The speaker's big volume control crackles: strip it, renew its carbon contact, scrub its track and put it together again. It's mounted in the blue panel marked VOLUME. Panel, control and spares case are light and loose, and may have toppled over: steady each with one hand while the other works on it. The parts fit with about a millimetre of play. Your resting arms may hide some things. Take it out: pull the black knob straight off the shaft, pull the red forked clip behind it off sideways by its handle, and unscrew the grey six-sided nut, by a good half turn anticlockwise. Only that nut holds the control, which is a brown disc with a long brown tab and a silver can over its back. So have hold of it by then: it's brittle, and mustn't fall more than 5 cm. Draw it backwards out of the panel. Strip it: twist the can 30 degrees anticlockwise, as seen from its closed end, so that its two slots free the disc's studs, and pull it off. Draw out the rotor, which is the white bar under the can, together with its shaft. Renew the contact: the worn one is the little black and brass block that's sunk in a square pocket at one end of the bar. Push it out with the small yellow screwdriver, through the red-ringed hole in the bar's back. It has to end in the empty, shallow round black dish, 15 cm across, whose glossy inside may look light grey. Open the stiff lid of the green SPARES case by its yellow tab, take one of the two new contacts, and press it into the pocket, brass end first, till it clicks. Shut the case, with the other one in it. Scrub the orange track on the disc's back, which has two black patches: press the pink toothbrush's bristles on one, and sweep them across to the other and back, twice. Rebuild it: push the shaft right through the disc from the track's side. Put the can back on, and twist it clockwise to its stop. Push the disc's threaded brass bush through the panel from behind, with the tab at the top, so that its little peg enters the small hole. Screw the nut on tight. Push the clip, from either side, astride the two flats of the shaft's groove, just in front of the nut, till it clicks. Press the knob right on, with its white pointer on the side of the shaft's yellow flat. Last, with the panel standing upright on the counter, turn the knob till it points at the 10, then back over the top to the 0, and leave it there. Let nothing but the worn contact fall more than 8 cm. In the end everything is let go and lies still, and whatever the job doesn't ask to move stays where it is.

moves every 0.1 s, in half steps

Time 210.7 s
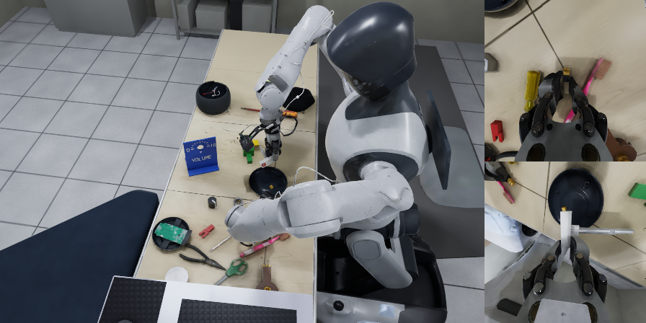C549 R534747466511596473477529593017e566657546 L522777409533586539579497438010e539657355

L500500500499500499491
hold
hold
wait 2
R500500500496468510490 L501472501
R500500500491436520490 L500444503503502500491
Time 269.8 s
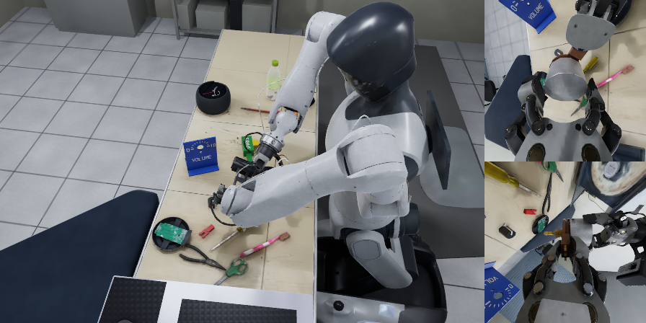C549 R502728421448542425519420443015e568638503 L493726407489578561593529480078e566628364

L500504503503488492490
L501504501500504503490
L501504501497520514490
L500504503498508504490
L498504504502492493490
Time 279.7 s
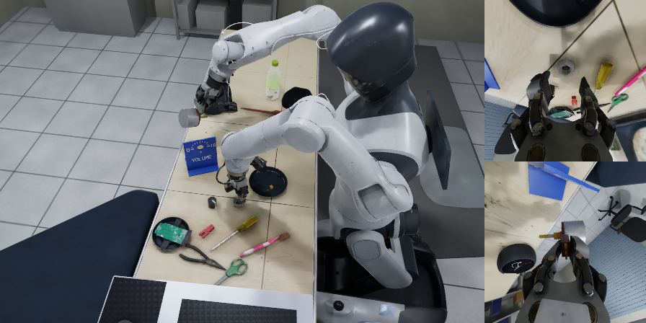C549 R462724508455587482429452448015e565644525 L497766438502600498557497418052e543645406

R457542539510520490490
R458540537509520492490
R464534532507518493490
R472528526506514494490
R484516515487544495490
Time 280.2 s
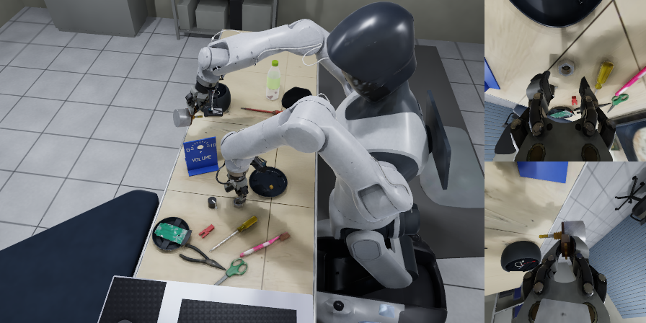C549 R454732516458590494417459462015e555654521 L497766438502600498557497418052e543645406

R497506506470576495490
R503502503463586493490
R503500503462590495490
R504502504461598493490
R507502504456604492490
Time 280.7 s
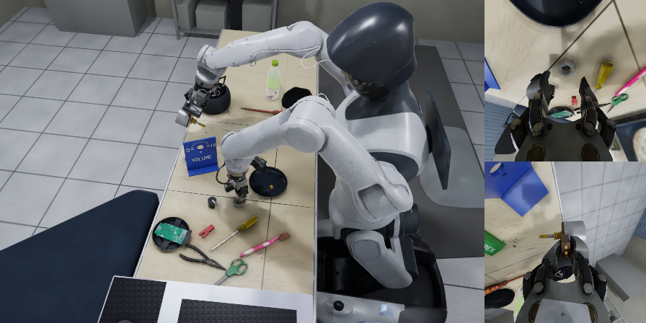C549 R453732515456590496415461536015e554655520 L497766438502600498557497418052e543645406

R508500503455606490490
R510502502455604490490e499512528
R507502499456594492490e501514535
R504502493458586496490
R505502485477546499490
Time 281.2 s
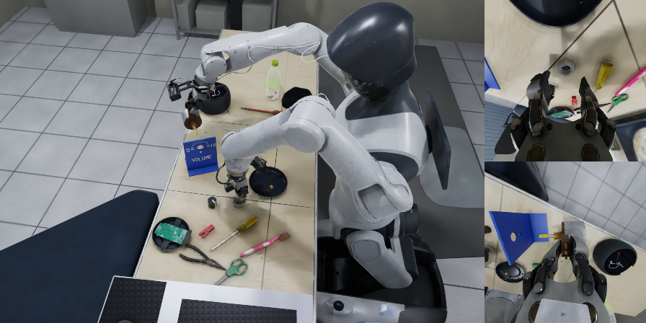C549 R454732514459591499475489596015e554657524 L497766438502600498557497418052e543645406

R509506475494508497490
R508504473
R505502479
R506502483
R505500485
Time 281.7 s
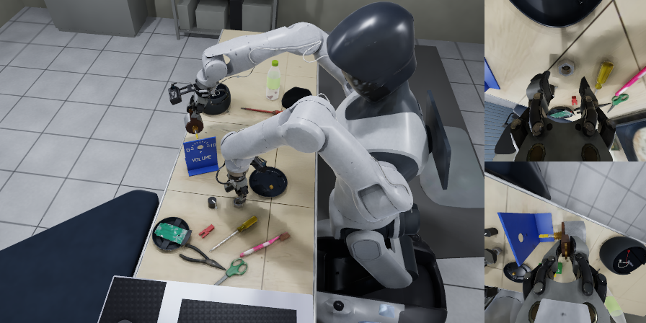C549 R455733509460592499477491597015e554656523 L497766438502600498557497418052e543645406

R505500485
R503500483
R502500484
R502498490e501500507
R502498493e503500509
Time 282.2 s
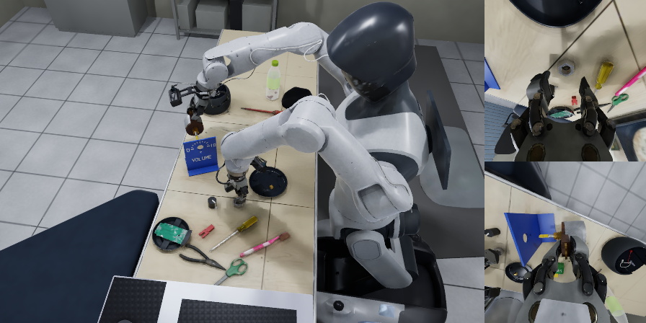C549 R456733507460592499476490597015e555656523 L497766438502600498557497418052e542645406

R503502497
R503504497
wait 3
L500518500500506500500
L500532500500510500500
L504534499501510499500
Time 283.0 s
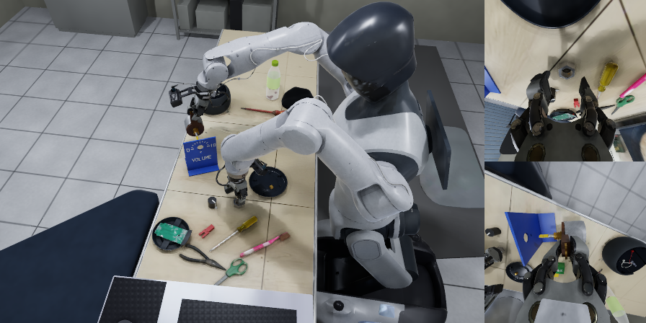C549 R456733506460592499476491597015e555656523 L497769439501600498553498415052e541647406

L503528500
L501522499
L500518497e487514493
L500516497e488514490
L501510501
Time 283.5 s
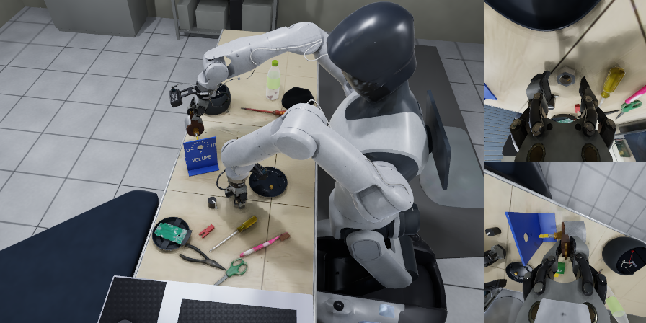C549 R456734506460592499476491597015e555656523 L497774438502600498552498415052e538650406

L501510501
L500512500
L501512501
L500510500
L501506499
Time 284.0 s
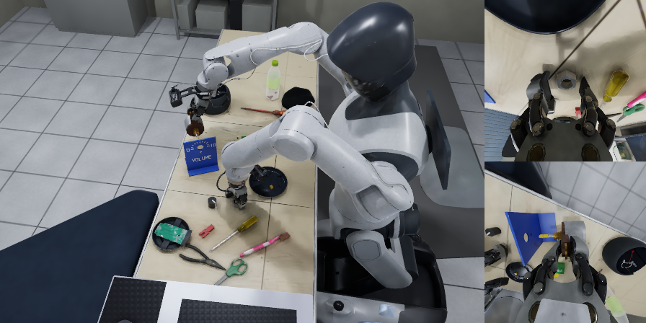C549 R456734506460592499476491597015e555656523 L497777439502600499552498415052e537652406

hold
L501500499499500499460
L501500499499500499460
L500502500499500501461
L501502499499500501466
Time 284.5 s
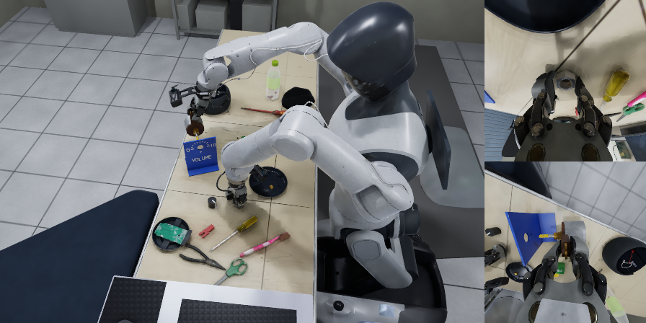C549 R456734506460592499476491597015e555656523 L497777439502600498552497415035e537652406

L501502499500500500466e497502494
L501502499500500500466e496502493
hold
L504502499
L504502499
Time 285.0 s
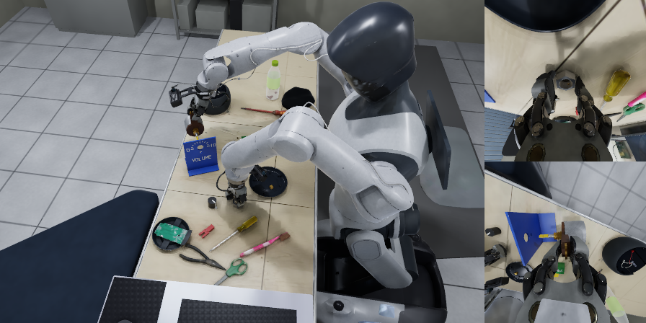C549 R456733506460592499476491597015e555656523 L497777439501600498552498415035e537651405

L504502499
L504502499
L504502499
L504502499
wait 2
R506498483 L503472500
R512498464497500500490 L504444502500498497490
R514498454 L504442524511490495490
R514498456 L510456540520482489490
R511498459 L521470546523478484490
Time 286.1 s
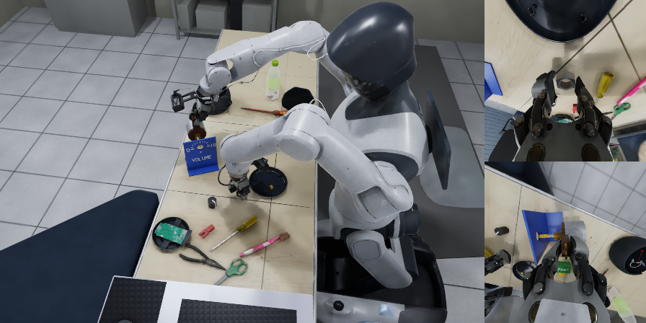C549 R459733498460592498476492597015e556654521 L501767443509599506559500420035e539647401

R511498459 L519476549526476484490
R511498459 L517478550524476482490
R511498459 L520480550523476481490
R506500475e499502501 L520480550522476479490
R503500492e498504507 L520480547520478478490
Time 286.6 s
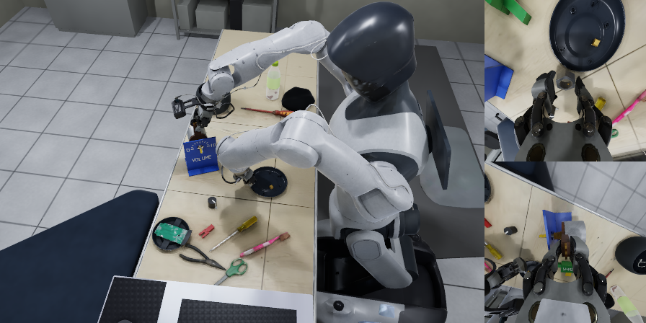C549 R461733490460591498476492597015e556653519 L507763455523593530576502435035e537648396

L516480546520478478490
L513480546520476478490
L507478543519476479490
L505478540519476479490
L501478535519476479490
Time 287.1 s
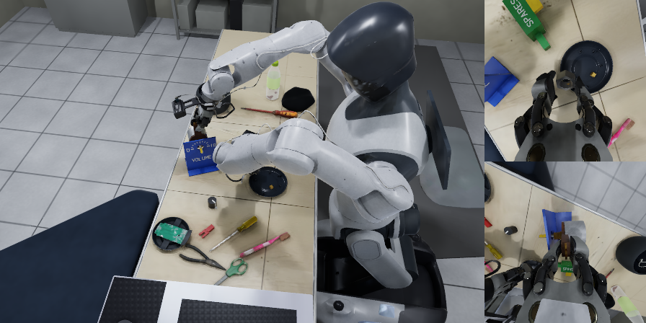C549 R461733490460592498476492597015e556653520 L511758465532580551588495452035e534651393

L498478532518476478490
L491476531518474478490
L487476529519474479490e485522470
L482476522518474478490e484524466
L480474522519474476490
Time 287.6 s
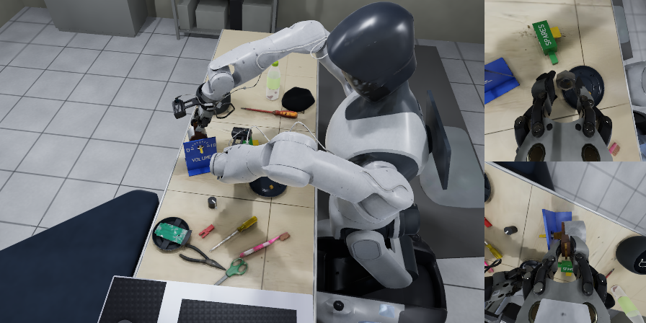C549 R461733490460592498476492597015e556653520 L510753472533564570594481472035e531656387

L475474521518474478490
L476476518518476478490
L473478515518476478490
L470480512518474478490
L467482506516474476490e488536462
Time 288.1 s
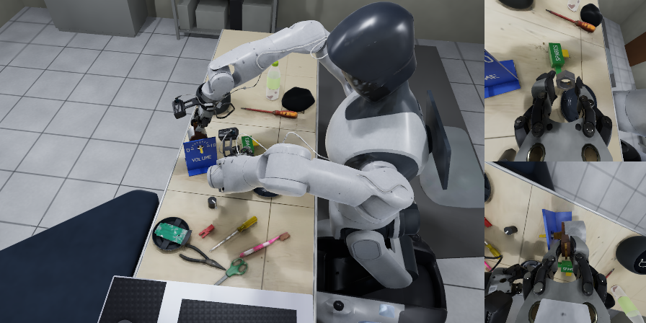C549 R461733490460592498476492597015e556653520 L505748476528545585593464489035e529661383

L465484501516476476490e488540456
L460484499519474476490
L459490495516474476490
L455494488516474476490
L450498482515474478490e494544456
